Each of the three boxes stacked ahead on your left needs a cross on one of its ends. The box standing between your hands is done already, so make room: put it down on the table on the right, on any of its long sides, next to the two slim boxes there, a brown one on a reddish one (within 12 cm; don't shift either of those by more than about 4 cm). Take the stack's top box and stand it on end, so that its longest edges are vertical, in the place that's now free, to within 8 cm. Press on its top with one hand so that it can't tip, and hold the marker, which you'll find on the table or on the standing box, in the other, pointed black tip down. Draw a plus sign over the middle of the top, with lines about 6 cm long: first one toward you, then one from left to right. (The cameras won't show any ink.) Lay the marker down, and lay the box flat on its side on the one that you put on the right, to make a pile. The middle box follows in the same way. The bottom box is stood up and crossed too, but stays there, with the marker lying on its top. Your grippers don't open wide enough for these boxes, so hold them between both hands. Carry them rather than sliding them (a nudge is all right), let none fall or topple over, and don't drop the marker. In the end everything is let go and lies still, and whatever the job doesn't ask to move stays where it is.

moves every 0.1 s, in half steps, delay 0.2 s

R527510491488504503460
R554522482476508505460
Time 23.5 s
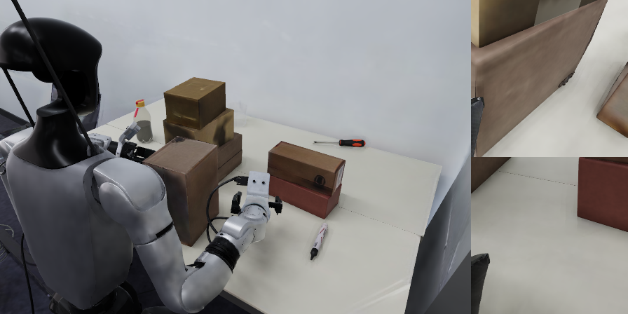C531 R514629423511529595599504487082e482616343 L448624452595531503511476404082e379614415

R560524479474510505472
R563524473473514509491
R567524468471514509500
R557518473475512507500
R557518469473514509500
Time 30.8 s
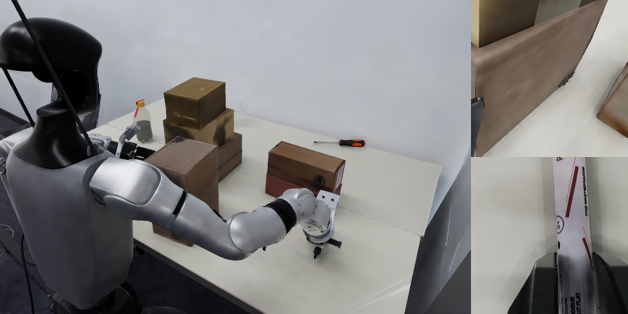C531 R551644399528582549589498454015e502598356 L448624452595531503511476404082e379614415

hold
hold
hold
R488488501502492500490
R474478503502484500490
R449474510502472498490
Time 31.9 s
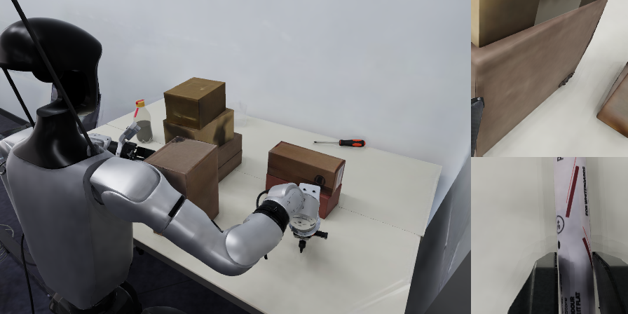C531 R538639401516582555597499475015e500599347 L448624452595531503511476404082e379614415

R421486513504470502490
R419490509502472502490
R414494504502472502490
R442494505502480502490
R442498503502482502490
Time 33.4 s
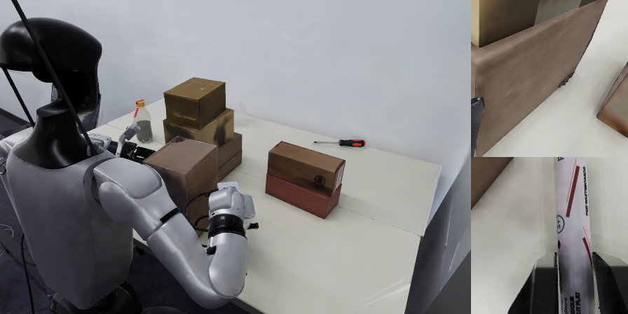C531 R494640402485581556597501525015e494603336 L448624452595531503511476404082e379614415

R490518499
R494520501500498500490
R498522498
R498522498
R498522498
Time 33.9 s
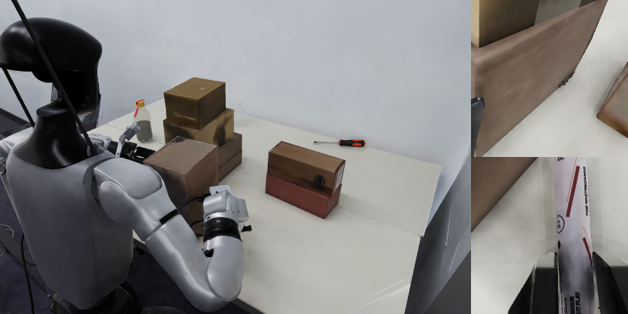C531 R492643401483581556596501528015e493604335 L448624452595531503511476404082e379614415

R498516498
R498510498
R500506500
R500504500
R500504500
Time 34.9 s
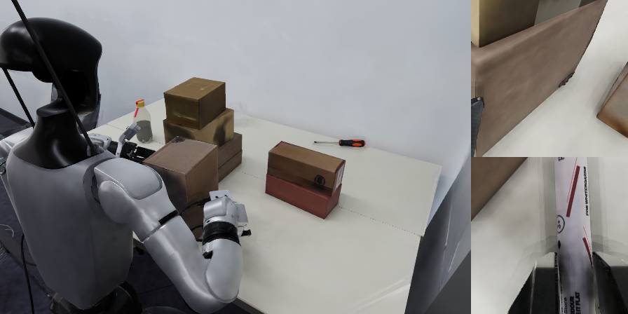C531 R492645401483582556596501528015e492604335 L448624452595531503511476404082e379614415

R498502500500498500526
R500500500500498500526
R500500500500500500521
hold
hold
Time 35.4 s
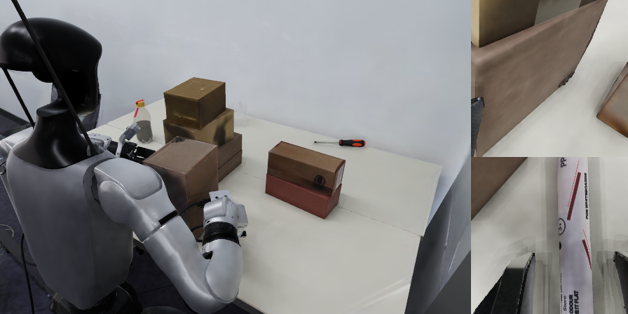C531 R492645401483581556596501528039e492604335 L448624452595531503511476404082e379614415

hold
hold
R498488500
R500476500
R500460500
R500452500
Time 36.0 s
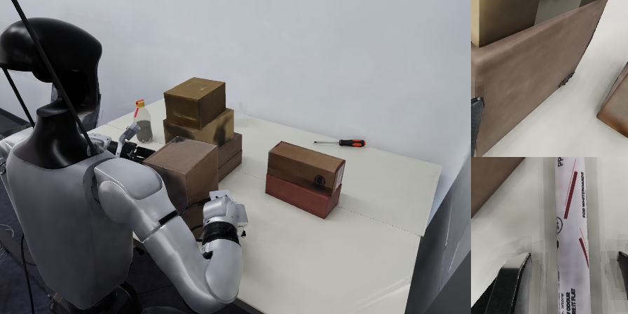C531 R492644401484582556596500527039e493604335 L448624452595531503511476404082e379614415

R498460504498492502526 L497498492498504498484
R499472510496484504526 L494498485496508498484
R500474518495472507515 L493492471493516495491
R499472524491464511500 L491486461491520493500
R497468525491460513500 L499482454491524489500
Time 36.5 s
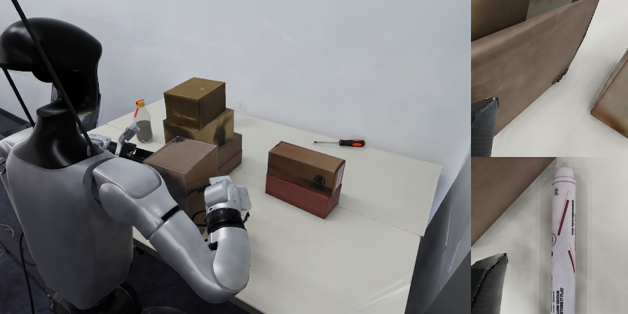C531 R492635403479582554593501536065e497600339 L448624450595530498507474404067e379614415

R496468521492458515500 L502478451491526489500
R494468515494458517500 L510476448490528487500
R497464512496458517500 L514476446490530487500
R497462510500460516500 L518476446490530487500
R499464506502462514500 L518476450490528487500
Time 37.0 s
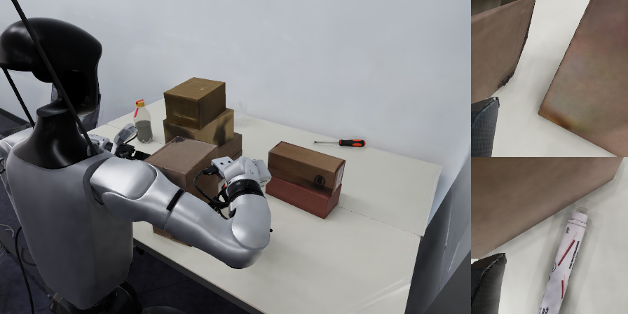C531 R491627409455580540576512563065e504591347 L448620440595523479487467406067e378614415

R500474502501474510500 L512484464493520491500
R498476500505478509500 L508486469493516493500
R494476501507480511500 L507488471493514493500
R495474505509478511500e507478509 L507486471495516493500
R497478506509484507500e507474507 L505490477495512495500
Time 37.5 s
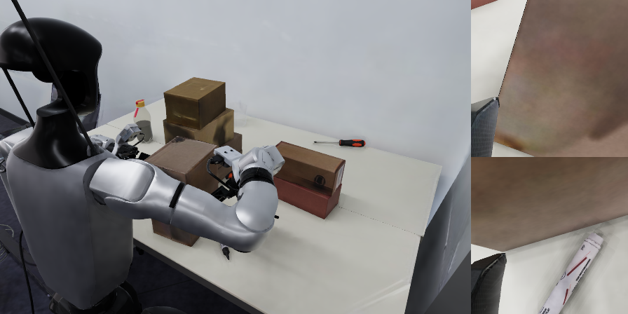C531 R490621409440574530559517579065e506588352 L451617433592515465472464411067e379614416

R496480500507486509500 L504490481498510496500
R492484501507488511500 L502490482496510496500
R494478501509486509500 L501490478495512495500
R494480503509490507500 L502492482496510496500
R496480504507492507500e504480504 L502494486498508496500
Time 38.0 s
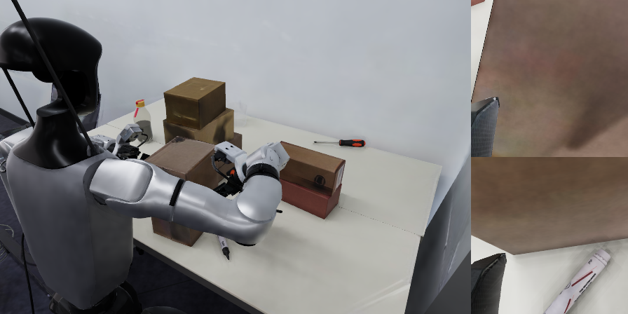C531 R488618409432569525548516586065e506585353 L451615429590512458465463414067e380614416

R496480504507492507500e504478504 L503494488498506496500
R498486504505496505500 L501494490500506496500
R498494502 L501494492
R505492505 L501496494
R505492505 L502496496
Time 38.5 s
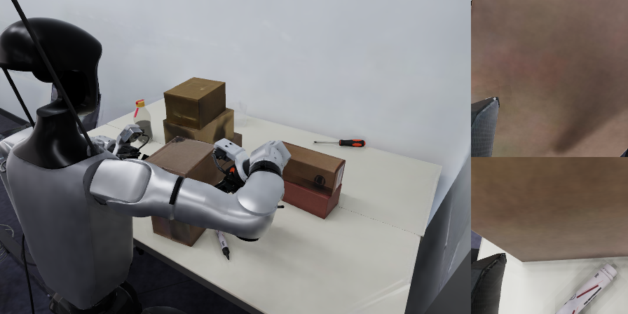C531 R487616408428566522543516589065e507584354 L451615428589510455461463416067e380614416

R505492505 L502496496
R505492505 L502496496
R505492505 L500498498
R502494504
R502496502
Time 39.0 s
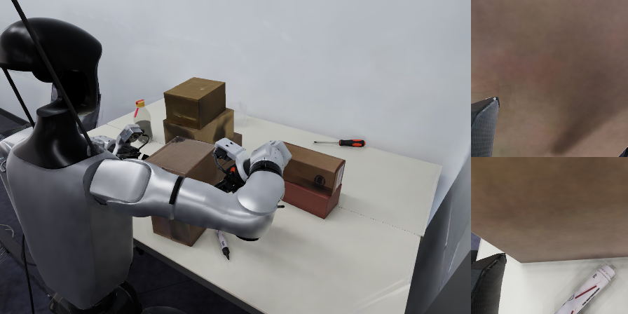C531 R487616409428566523543516589065e507584353 L451614427588510454460463416067e380614416

hold
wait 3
R489500505503502512500 L511498493496498502500
R477498511505502522500 L523498487492498503500
R467498514508502531500 L530498480488498503500
R463496514508502533500 L532500480488498503500
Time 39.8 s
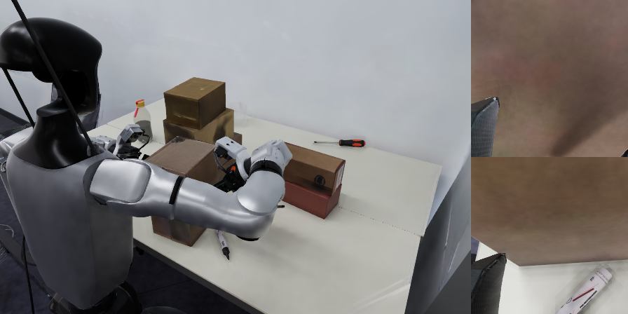C531 R486615410425562525543516589065e507584354 L453614426589509454461462416067e381615416

R467496512507500525500 L524498481492500501500
R469492510506496515500e501500506 L516498482496504500500
R475494507505494507500e503492506 L508498485
R472494505505492507500 L508496483498506498500
R474494503505492509500 L506496485
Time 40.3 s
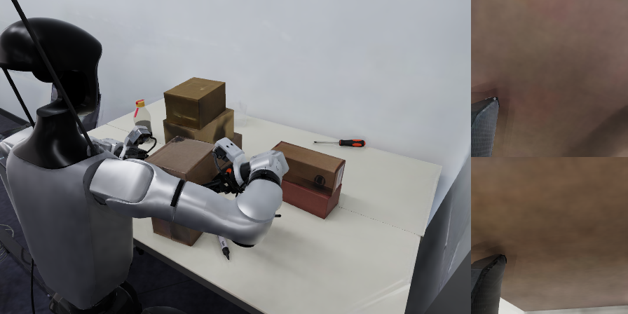C531 R481615412418550528542519589065e506587354 L457613424589507455462457418067e384616416

R476494503505492507500 L507496487
R476484503505492507500 L505488487
R478476503505492507500 L505480487
R478470503505492507500 L505474487
R476466505507492507500 L505470487
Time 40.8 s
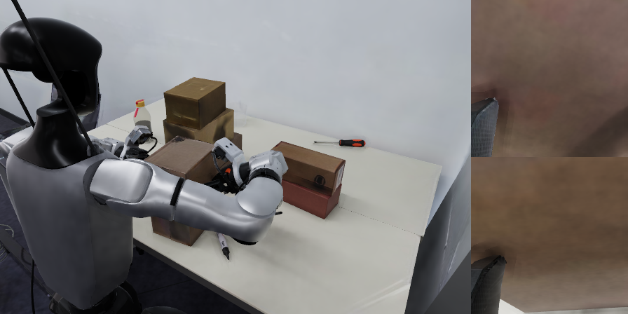C531 R481615412418550528542520588065e506586354 L458613424589507454462456419067e384616416

R476472505507492507500 L503478488
R476480505507492507500 L503484488
R476486505507492507500 L505490487
R478486505507492507500 L505492487
R478486505507492507500 L505492487
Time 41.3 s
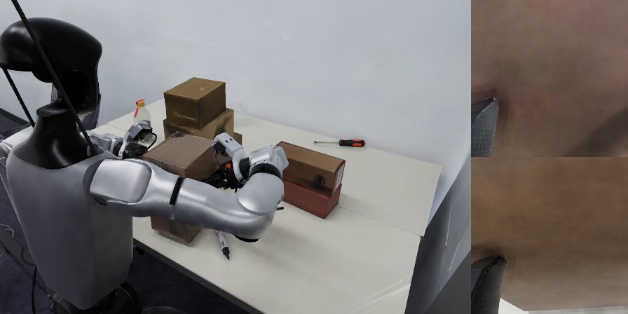C531 R481612412418550528542520588065e507584354 L457610424589507454462456419067e385615418

R478486505507492507500 L505494487
R478486505507492507500 L505494487
R478486505507492507500 L505494487
R486470500510492499500 L510476485507504495500
R491452495513492492500 L516458480513506494500
R518438480520494482500 L540442465523510489500
R538436467526496477500 L561440455529510487500
R552446462529498474500 L574454447530510484500
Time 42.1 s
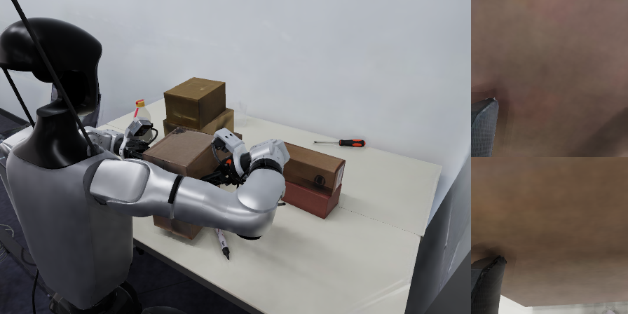C531 R484607410422555530544513589065e506580351 L460604423588509454460464416067e388615420

R552456464531496474500 L572470447529508487500
R537466476526496481500 L556486459521506490500
R542466479530496480500 L558488461525506487500
R548470478532496478500 L566490460528504483500
R536474484528496483500e486468482 L554494465523504487500
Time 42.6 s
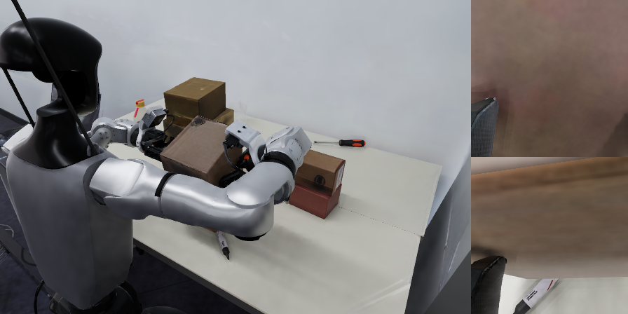C531 R497600401436565541547491588065e504571341 L474596414587509452453485413067e400614424

R537476486530496478500e486466485 L555496467524502485500
R540482483533498476500 L559496467528502483500
R548488482539498473500 L566500464534502480500
R547486487541496471500 L565500468538500478500
R540490493543496471500 L557504473540500477500
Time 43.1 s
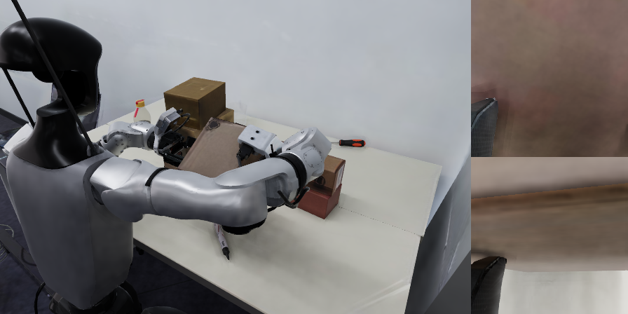C531 R510598395451569554546468583065e501564337 L487595408587508452451509413067e408613424

R534494496543496469500 L554506476540498477500
R524502499543496471500 L546512481540498479500
R518506502543496469500 L542514483542498481500
R508514503541498473500 L538520483544498483500
R502518504541498475500 L538520481545498485500
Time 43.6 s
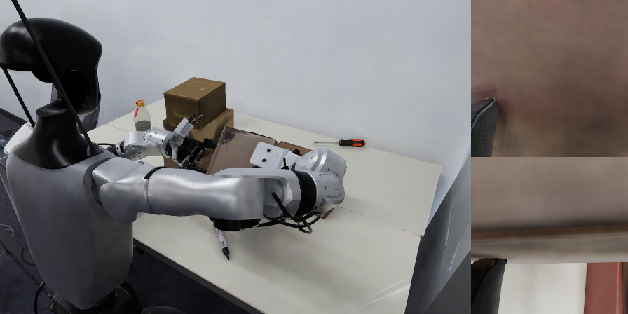C531 R520599393469562572538439569065e500564336 L497598406589510456456539419067e414612424

R500526502540500479500 L538524479545500485500
R498530500540502481500 L539526475545500485500
R500534498536504482500 L543528471543500485500
R504536496534506482500 L547528468543500485500
R507540495534510484500 L552528462541502485500
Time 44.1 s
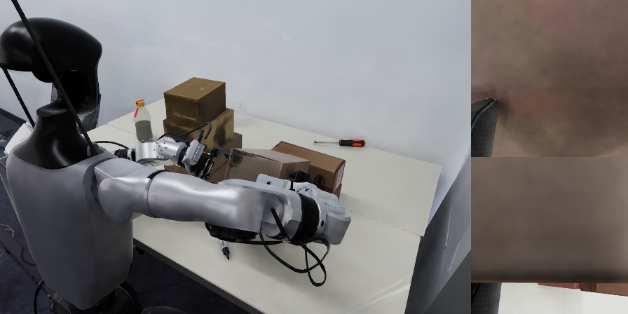C531 R528607392491548587528417548065e500569334 L504607405592517464462566435067e418611424

R509544493533514486500 L555528457539504485500
R513546490529516487500 L558528449536506484500
R511546491527516489500 L556524445532508482500
R498532496520506496500 L540508445522510483500
R490530501516506498500 L532502442518512484500
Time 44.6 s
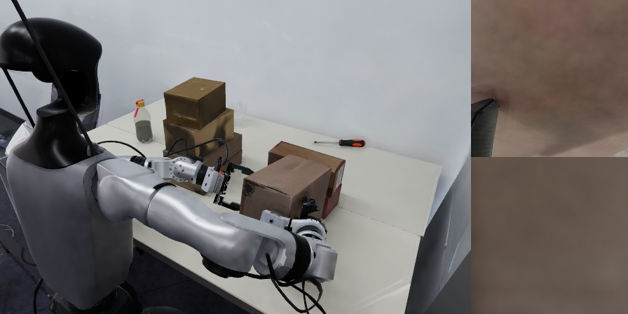C531 R538618388516529594518405526065e499579330 L515618404594523475468582453067e425609420

R486530504516504498500 L527500440516512482500
R486534504516506498500 L527502438514512484500
R483528506514502500500 L521494437510514485500
R477524509511496505500 L515488438504518485500
R473522513507492509500 L509486439501520488500
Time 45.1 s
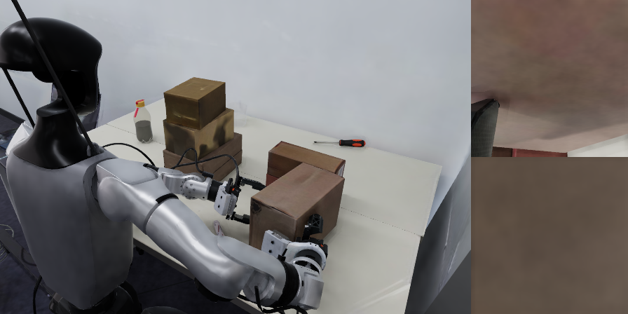C531 R542625386530520593512402517065e497588330 L520625404596523482472589463067e431608416

R469522514507490509500 L507484437499520488500
R469520512505490509500 L507482435499520488500
R469520514505490509500 L507482435499520488500
R469522514505488511500 L507482437497520488500
R467522514505488511500 L507482437497520490500
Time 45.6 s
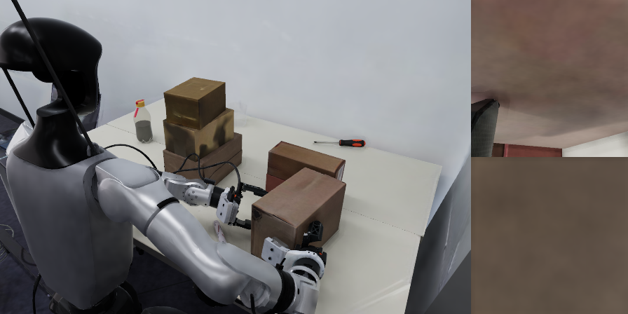C531 R542628386532518593511402515065e497592331 L521629404596522482473590465067e432607414

R467518512505488511500 L505478435497520490500
R465514512503488512500 L505476435497518492500
R465512514503488512500 L505474437497518492500
R465512514503488512500 L505474437497518492500
R465512514503488512500 L505474437497518492500
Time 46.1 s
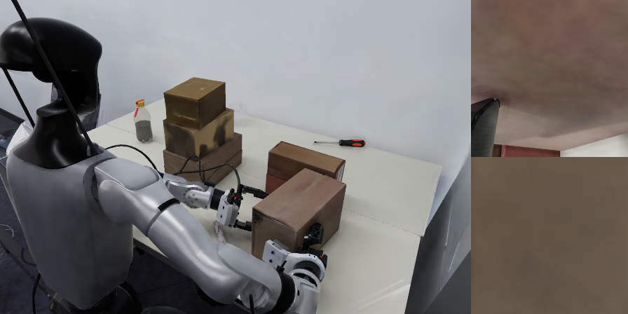C531 R543629386532517593510402514065e497593332 L521630404596521482474590465066e433607413

R465512514503488512500 L505474437497518492500
R465512514504488514500 L505474437497518490500
R465512514504488514500 L505474437495520491500
R482508504501494508500 L500484466497512494500
R498504496496500502500 L495496495500506500500
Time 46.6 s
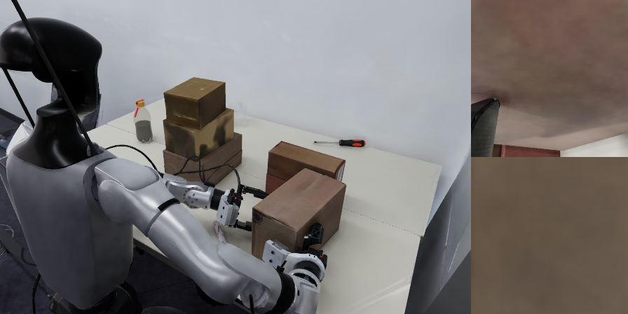C531 R543629386532517593510402514065e497593332 L521630404596521482474590465066e433607414

R505504493496502500500 L495498505502502502500
R511502489 L493498505
R516504484 L489494507
R515512476 L483492512
R517520470493502505500 L481490512
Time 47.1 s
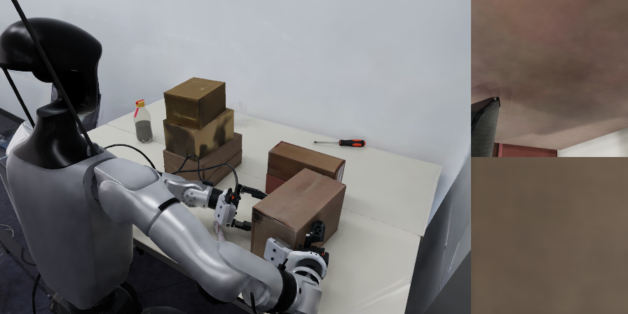C531 R544627387532515594510401512065e498593333 L519631405596522481472590466066e430608416

R510502467490498503477 L476482515500502496476
R506482465488496499477 L472472519497504494476
R501456472487492495486 L461460529495504493487
R502436480491490495500 L454452534493506491500
R501426488495490495500 L448446536495506491500
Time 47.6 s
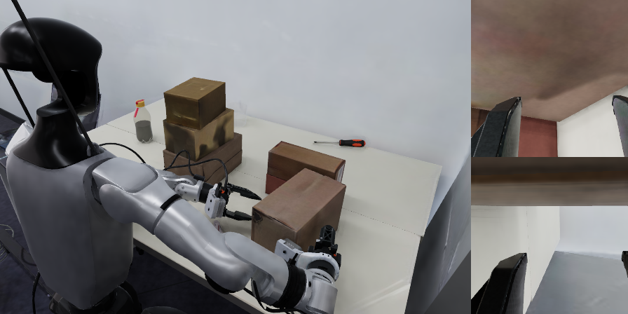C531 R548621381530518594507402517043e500590336 L511629412596522480472589465043e422610422

R499456490498494498500 L470454518495506491500
R498464496498494498500 L468454516497504490500
R496462504498492496500 L458454523497502492500
R497448506495490495500 L442448537499500492500
R496466502496494496500 L464454522497500492500
